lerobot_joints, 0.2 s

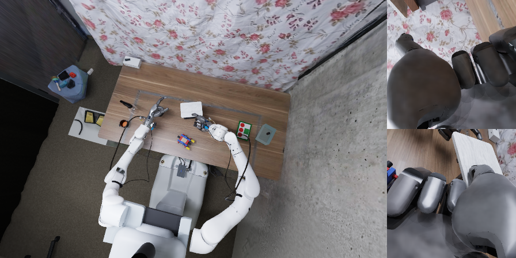R joints 4 -44 -64 -88 141 -38 -47, 623 4 213, 33 94 -8, 8 5 100, 4, tips -22 -163 229, -21 -173 228, 0 -139 141, 17 -145 132, 34 -150 121. L joints 46 32 23 -72 -36 -17 -3, 661 201 156, 43 -90 10, 84 36 -40, 97, tips -55 117 234, -58 232 229, -8 139 139, 10 147 132, 30 150 125. Camera 310 -83 1305, 19 5 -98, 25 -97 0
{"right_j1.pos": 3.6, "right_j2.pos": -44.2, "right_j3.pos": -63.7, "right_j4.pos": -87.9, "right_j5.pos": 140.8, "right_j6.pos": -38.5, "right_j7.pos": -46.8, "right_grip.pos": 4, "right_thumb_x.pos": -21.5, "right_thumb_y.pos": -163.3, "right_thumb_z.pos": 228.6, "right_index_x.pos": -21.0, "right_index_y.pos": -173.4, "right_index_z.pos": 228.3, "right_middle_x.pos": -0.3, "right_middle_y.pos": -139.0, "right_middle_z.pos": 141.4, "right_ring_x.pos": 17.4, "right_ring_y.pos": -144.6, "right_ring_z.pos": 131.6, "right_little_x.pos": 34.0, "right_little_y.pos": -149.8, "right_little_z.pos": 121.2, "left_j1.pos": 46.3, "left_j2.pos": 31.6, "left_j3.pos": 23.4, "left_j4.pos": -72.4, "left_j5.pos": -35.5, "left_j6.pos": -17.1, "left_j7.pos": -3.1, "left_grip.pos": 100, "left_thumb_x.pos": -55.2, "left_thumb_y.pos": 116.9, "left_thumb_z.pos": 234.1, "left_index_x.pos": -58.0, "left_index_y.pos": 232.0, "left_index_z.pos": 229.5, "left_middle_x.pos": -8.4, "left_middle_y.pos": 139.1, "left_middle_z.pos": 139.4, "left_ring_x.pos": 9.9, "left_ring_y.pos": 146.7, "left_ring_z.pos": 132.5, "left_little_x.pos": 30.1, "left_little_y.pos": 149.7, "left_little_z.pos": 124.9}

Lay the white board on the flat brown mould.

{"right_j1.pos": 3.4, "right_j2.pos": -43.5, "right_j3.pos": -64.2, "right_j4.pos": -86.4, "right_j5.pos": 139.5, "right_j6.pos": -38.6, "right_j7.pos": -45.6, "right_grip.pos": 0, "right_thumb_x.pos": -21.6, "right_thumb_y.pos": -163.0, "right_thumb_z.pos": 228.7, "right_index_x.pos": -21.1, "right_index_y.pos": -173.5, "right_index_z.pos": 228.4, "right_middle_x.pos": -0.3, "right_middle_y.pos": -139.0, "right_middle_z.pos": 141.4, "right_ring_x.pos": 17.4, "right_ring_y.pos": -144.6, "right_ring_z.pos": 131.6, "right_little_x.pos": 34.0, "right_little_y.pos": -149.8, "right_little_z.pos": 121.2, "left_j1.pos": 46.3, "left_j2.pos": 31.6, "left_j3.pos": 23.4, "left_j4.pos": -72.4, "left_j5.pos": -35.5, "left_j6.pos": -17.1, "left_j7.pos": -3.1, "left_grip.pos": 100, "left_thumb_x.pos": -55.2, "left_thumb_y.pos": 116.8, "left_thumb_z.pos": 234.0, "left_index_x.pos": -58.0, "left_index_y.pos": 232.0, "left_index_z.pos": 229.5, "left_middle_x.pos": -8.4, "left_middle_y.pos": 139.1, "left_middle_z.pos": 139.4, "left_ring_x.pos": 9.9, "left_ring_y.pos": 146.7, "left_ring_z.pos": 132.5, "left_little_x.pos": 30.1, "left_little_y.pos": 149.7, "left_little_z.pos": 124.9}
